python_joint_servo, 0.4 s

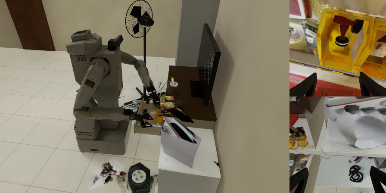R joints 31 -3 -4 126 -3 -25 0, 448 -257 536, 94 -2 -35, -2 -100 1, 89. L joints 46 43 -80 -111 -66 -10 66, 504 48 487, 45 -13 -89, -4 99 -16, 59. Camera 520 -1475 1641, -9 82 -56, 99 11 0
right.servo_j([0.533, -0.049, -0.061, 2.194, -0.056, -0.443, 0.003])
right.gripper.move(0.089)
left.servo_j([0.804, 0.746, -1.389, -1.940, -1.145, -0.180, 1.154])
left.gripper.move(0.059)

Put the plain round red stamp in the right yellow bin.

left.servo_j([0.800, 0.746, -1.394, -1.940, -1.145, -0.181, 1.154])
left.gripper.move(0.060)
